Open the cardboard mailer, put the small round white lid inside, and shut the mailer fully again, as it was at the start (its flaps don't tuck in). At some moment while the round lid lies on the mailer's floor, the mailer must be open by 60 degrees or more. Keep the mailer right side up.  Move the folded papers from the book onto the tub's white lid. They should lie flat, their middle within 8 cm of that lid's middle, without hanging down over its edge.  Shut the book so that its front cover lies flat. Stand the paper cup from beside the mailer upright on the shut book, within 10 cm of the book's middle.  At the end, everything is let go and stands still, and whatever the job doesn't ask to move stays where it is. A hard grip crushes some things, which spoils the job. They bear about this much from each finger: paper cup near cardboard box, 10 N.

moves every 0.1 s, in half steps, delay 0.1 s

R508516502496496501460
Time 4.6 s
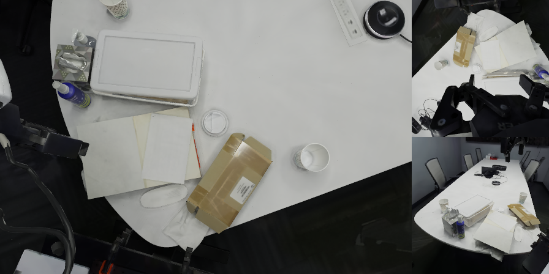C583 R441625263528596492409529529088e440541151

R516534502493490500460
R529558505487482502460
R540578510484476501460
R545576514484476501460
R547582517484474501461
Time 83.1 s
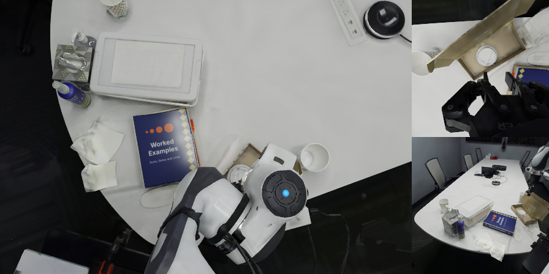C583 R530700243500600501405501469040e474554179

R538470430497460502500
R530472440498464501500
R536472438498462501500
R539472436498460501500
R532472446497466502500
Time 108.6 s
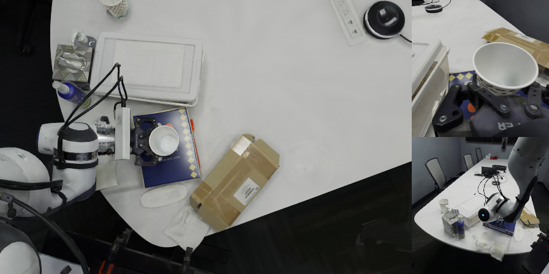C583 R472729274587550503503500400079e422590217

R499498496
R499496498
R499496498
R500494500
R500494500
R500494500
R500494500
R500494500
R499496498
hold
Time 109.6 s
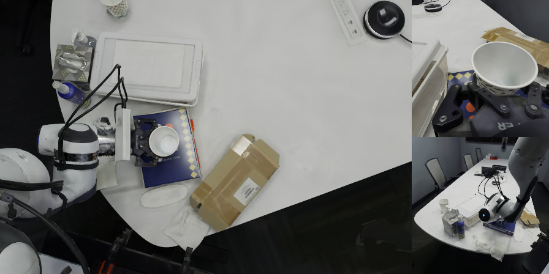C583 R472729273586550503503500400079e422590217

hold
hold
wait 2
R500500500500500500509
R500500500500500500509
R500500500500500500506
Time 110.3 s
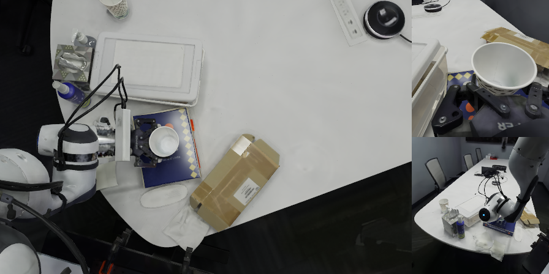C583 R472729273586550503503500400088e423590217

hold
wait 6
R481498500
R462496501
R447494499
R438492497
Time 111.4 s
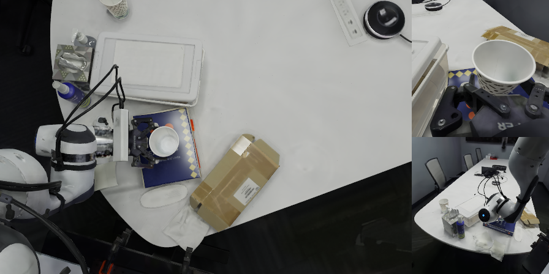C583 R469729273586551504504500400088e422589216

R437484496
R439478494499504496500
R446452497499504496500
R450428497499506496500
R455402496499506496500
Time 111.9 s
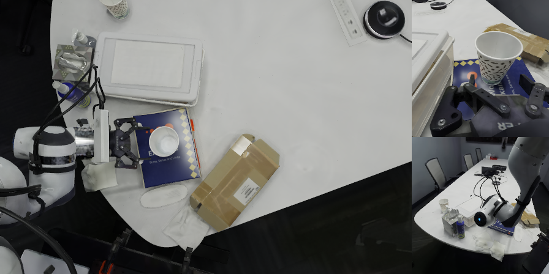C583 R458726273586551505506501400088e418587214

R456388491496506498500
R464398485494504499500
R472412483493504500500
R484444479492504498500
R494472480492504498500
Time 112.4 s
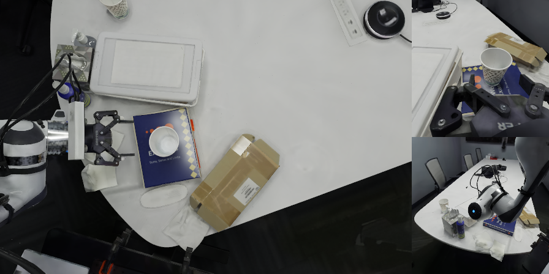C583 R450708275586551506505503400088e418577208

R500490481493504497500
R501498483493504497500
R500500486493504497500
R500498488493504497500
R499498491494502499500
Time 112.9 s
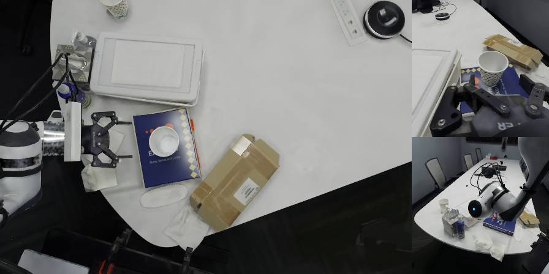C583 R450707273586551504504502400088e419575206

hold
hold
hold
R501500504
R501500504
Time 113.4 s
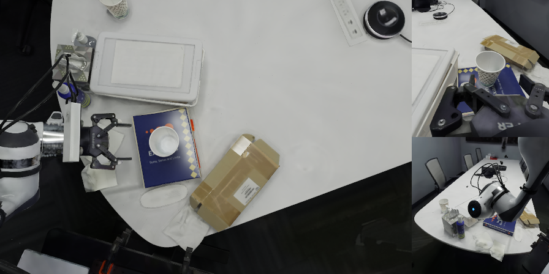C583 R449707272586550503504500400088e418575206

R501500504
R501500504
hold
hold
hold
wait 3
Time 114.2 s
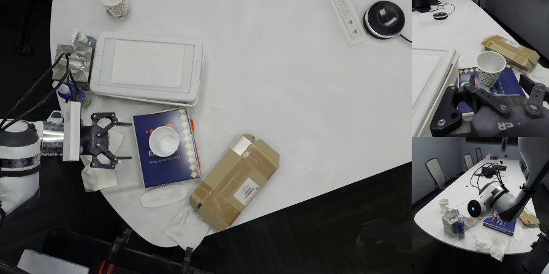C583 R450706272586550503503500400088e418575206

hold
hold
hold
hold
hold
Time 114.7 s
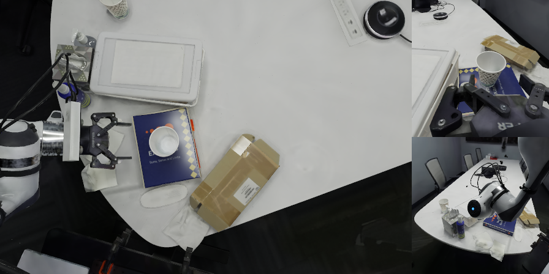C583 R450706272586550503504500400088e418575206

hold
hold
hold
hold
hold
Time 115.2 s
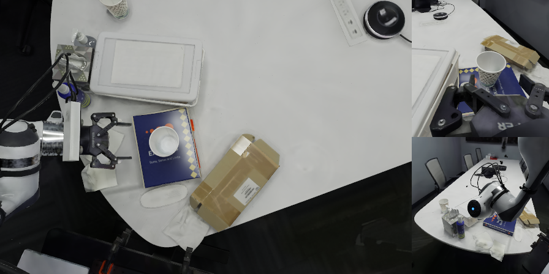C583 R450706272586550503504500400088e418575206

done
